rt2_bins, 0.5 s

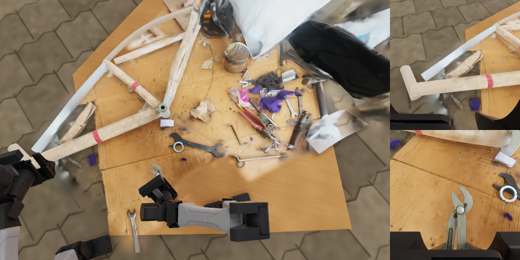R 145 -65 54, 64 17 -75, 32 -94 6, 33. L 333 308 224, 72 0 -69, 1 -100 1, 73. Camera 119 -194 1046, 23 -7 -97, -28 -96 0

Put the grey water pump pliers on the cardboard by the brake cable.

0 128 128 128 127 128 128 255 128 128 128 128 128 128 0
